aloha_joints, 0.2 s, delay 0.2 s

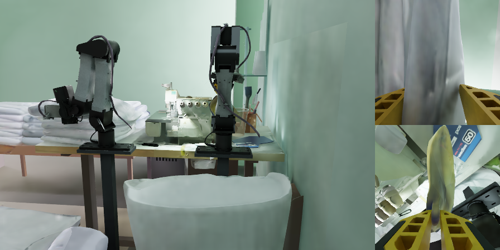R joints -2 63 68 -88 -4 44, 171 -217 227, 13 7 -99, -70 -70 -14, 9. L joints 79 81 5 62 56 -79, 185 454 146, 92 38 -14, 12 6 99, 57. Camera -1134 -213 376, 97 11 -21, 11 -99 0
[1.372, 1.417, 0.094, 1.078, 0.972, -1.379, 0.60, -0.029, 1.103, 1.192, -1.534, -0.070, 0.764, 0.09]

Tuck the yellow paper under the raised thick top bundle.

[1.351, 1.229, 0.143, 0.786, 0.934, -1.318, 0.55, 0.185, 1.005, 1.108, -1.543, -0.178, 1.038, 0.03]
